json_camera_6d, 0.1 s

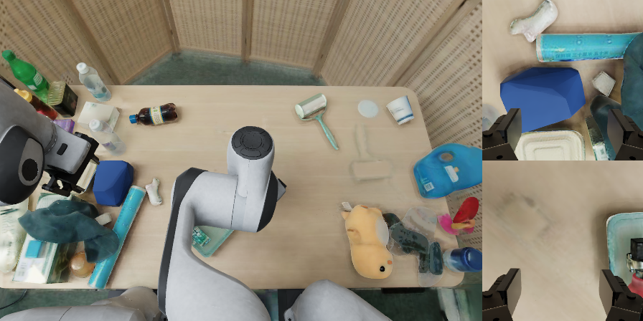R 12 88 773, -2 36 93, -73 63 -26, 58. L -368 33 672, -1 37 93, -31 88 -36, 63. Camera 884, 0 -36 -93
{"right": {"position": [0.012, 0.088, 0.773], "rotation": [0.683, 0.686, -0.252, -0.730, 0.630, -0.263], "gripper": 0.058}, "left": {"position": [-0.368, 0.033, 0.672], "rotation": [0.951, 0.290, -0.111, -0.311, 0.881, -0.358], "gripper": 0.063}}

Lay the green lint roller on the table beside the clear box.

{"right": {"position": [0.078, 0.028, 0.806], "rotation": [0.635, 0.719, -0.281, -0.772, 0.593, -0.228], "gripper": 0.058}, "left": {"position": [-0.368, 0.033, 0.672], "rotation": [0.950, 0.290, -0.111, -0.311, 0.881, -0.357], "gripper": 0.063}}
